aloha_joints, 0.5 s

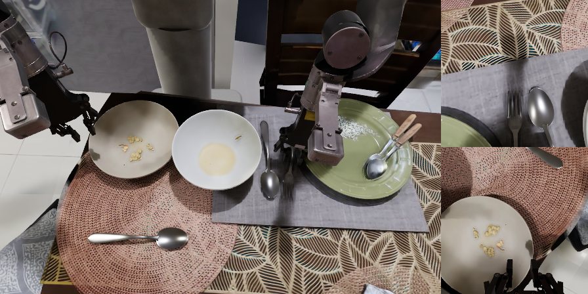R joints 82 65 -98 -128 132 43 -52, 329 -161 119, 23 20 -95, 43 -90 -8, 24. L joints -9 67 32 -121 -108 52 53, 348 267 47, 32 -8 -94, -21 -98 0, 23. Camera 585 92 552, -46 3 -89, 1 100 3
[-0.162, 1.175, 0.555, -2.116, -1.893, 0.906, 0.917, 0.32, 1.433, 1.143, -1.715, -2.229, 2.311, 0.743, -0.913, 0.34]

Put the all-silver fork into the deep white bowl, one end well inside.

[-0.213, 1.148, 0.648, -2.063, -1.821, 0.887, 0.866, 0.00, 1.433, 1.143, -1.715, -2.229, 2.311, 0.743, -0.913, 0.33]
